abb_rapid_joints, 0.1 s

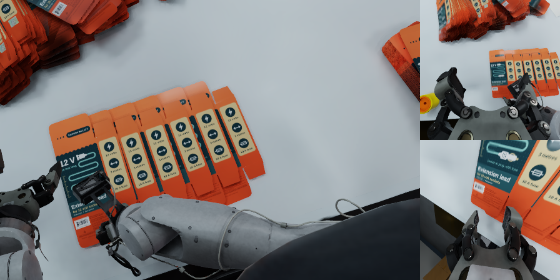R joints -54 -106 25 -56 -43 35 46, 327 242 45, 21 44 -87, 36 -86 -35, 55. L joints 98 -48 -94 -126 50 17 -52, 436 331 252, 77 -4 -64, -5 -100 0, 120. Camera 196 61 1063, 24 -8 -97, -31 -95 0
T_ROB_R: MoveAbsJ [-53.8,-106.4,25.2,-56.0,-42.6,34.7,45.7], vmax, fine, tool0;
T_ROB_R: g_MoveTo 55.3;
T_ROB_L: MoveAbsJ [97.5,-48.1,-94.1,-125.5,49.9,17.0,-52.4], vmax, fine, tool0;
T_ROB_L: g_MoveTo 119.7;

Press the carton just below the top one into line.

T_ROB_R: MoveAbsJ [-50.3,-107.7,30.3,-50.2,-41.0,34.9,43.4], vmax, fine, tool0;
T_ROB_R: g_MoveTo 55.4;
T_ROB_L: g_MoveTo 120.6;
